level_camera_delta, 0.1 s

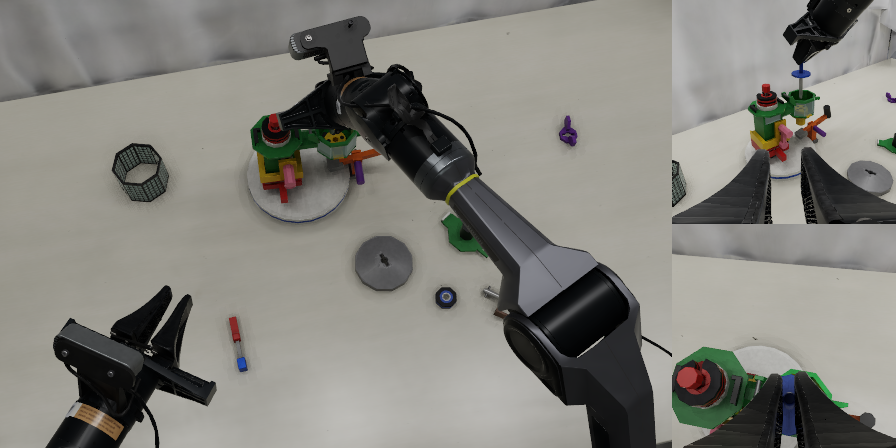R -4 771 530, -24 77 60, 93 1 36, 6. L -169 740 249, 39 18 90, 92 0 -40, 17. Camera 986, 0 91 42, 100 0 0

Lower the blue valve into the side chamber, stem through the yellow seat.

R502518505500501500494 L500499497501500500501
